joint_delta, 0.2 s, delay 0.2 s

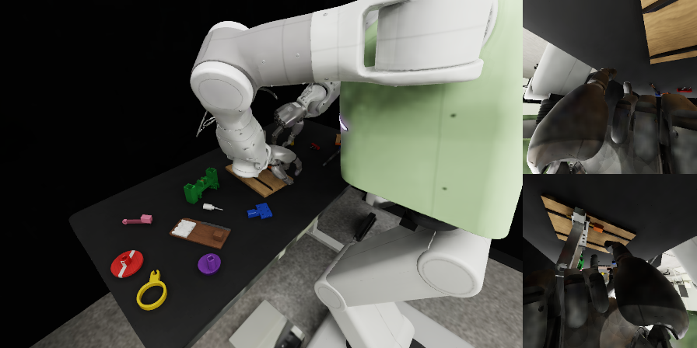R joints 106 -32 -57 87 -114 -42 -1, 424 -79 116, 21 28 -94, -50 -79 -35, 27, tips -45 -78 197, -43 -112 197, -24 -79 96, -4 -83 91, 16 -88 80. L joints 94 -22 -54 79 -104 -45 30, 290 16 68, -23 -34 -91, 19 -94 30, 28, tips -44 76 197, -43 111 196, -25 76 99, -5 79 94, 14 82 85. Camera -67 610 564, 53 -62 -57, -76 -65 0

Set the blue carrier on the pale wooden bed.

R500500500500500500500503t500500500 L565527426480336446523502t500501500i500500500
